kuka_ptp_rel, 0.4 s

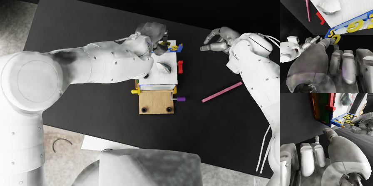R joints 99 -23 -33 47 -35 17 -13, 606 -119 171, -19 55 -82, -84 33 42, 28, tips -46 -77 197, -43 -112 197, -24 -78 96, -5 -82 91, 16 -87 80. L joints 114 -15 -49 82 -27 -28 -21, 563 27 220, 13 -39 -91, 94 35 -2, 1, tips -38 89 189, -40 97 189, -25 77 99, -5 79 94, 14 83 85. Camera 245 48 1012, 15 4 -99, 24 -97 0

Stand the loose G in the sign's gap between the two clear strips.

R: GRIP(30.3)
L: PTP_REL {A1 -0.89, A2 0.35, A3 -0.03, A4 -0.47, A5 0.13, A6 -0.93, A7 -0.21}
L: GRIP(0.0)
